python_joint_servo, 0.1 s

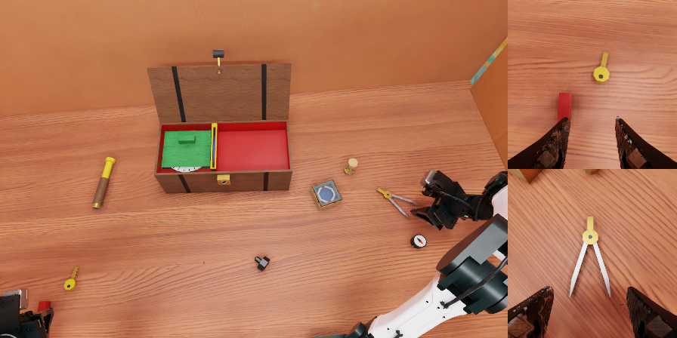R joints -50 125 93 -64 -35 -101, 324 -491 68, 40 42 -81, 74 -67 1, 61. L joints 79 75 42 -50 34 73, 135 446 97, 57 0 -82, 5 -100 3, 45. Camera 62 -36 909, 43 -3 -90, -9 -100 -1
right.servo_j([-0.877, 2.183, 1.627, -1.119, -0.613, -1.755])
right.gripper.move(0.061)
left.servo_j([1.371, 1.311, 0.738, -0.864, 0.594, 1.279])
left.gripper.move(0.045)

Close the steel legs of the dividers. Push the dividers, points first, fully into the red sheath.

right.gripper.move(0.062)
left.servo_j([1.469, 1.409, 0.777, -0.872, 0.641, 1.440])
left.gripper.move(0.044)
